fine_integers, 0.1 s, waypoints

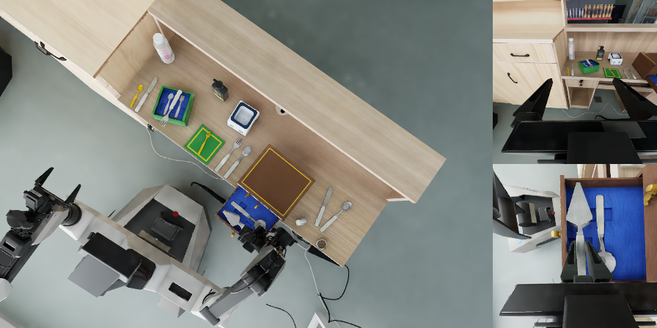R 280 -287 57, 12 67 -73, 99 -15 2, 15. L 126 327 284, 100 0 -9, 0 -100 -1, 105. Camera 355 -239 1499, 10 6 -99, 51 -86 0
28035,-28735,5732,-19401,-16722,-7762,1466,12635,32714,28443,-23211,110,-21156,10500

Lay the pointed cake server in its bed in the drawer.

28248,-28795,5493,-19285,-16550,-8137,0,12635,32714,28444,-23211,110,-21156,10500
